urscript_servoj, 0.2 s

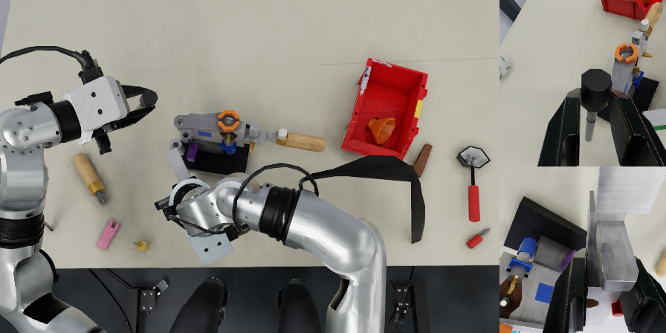R joints -109 -24 80 14 -12 -42 69, 265 95 124, 22 13 -97, -51 86 0, 20. L joints -79 70 -28 15 -31 34 -70, 369 158 261, 53 -67 -52, -85 -41 -33, 20. Camera 137 -6 823, 26 2 -97, 8 -100 0
servoj([-1.9008, -0.4210, 1.4007, 0.2397, -0.2123, -0.7269, 1.2079]) # right
rq_move(193) # right
servoj([-1.3864, 1.2148, -0.4940, 0.2591, -0.5411, 0.5860, -1.2181]) # left
rq_move(193) # left

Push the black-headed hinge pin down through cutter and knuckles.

rq_move(239) # right
servoj([-1.3531, 1.1731, -0.4307, 0.2195, -0.6378, 0.6733, -1.1072]) # left
rq_move(236) # left
